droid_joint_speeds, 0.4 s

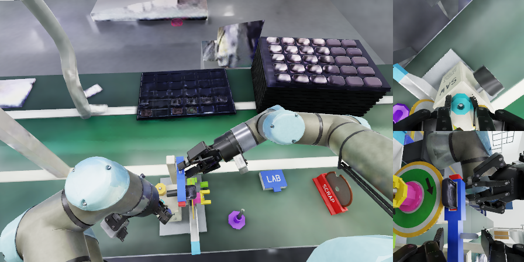R joints 81 -88 123 -73 -35 -51, 330 48 206, -32 88 -34, -2 35 93, 54. L joints 28 -136 143 -110 -87 -18, 242 122 181, 15 -15 -98, 68 73 -1, 27. Camera 86 26 770, 56 -3 -83, -5 -100 0

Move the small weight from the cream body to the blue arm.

[-0.38, 0.06, -0.31, 0.51, -0.32, -0.34, 0.39, 0.09, 0.13, -0.41, 0.27, -0.02, 0.09, 1.00]
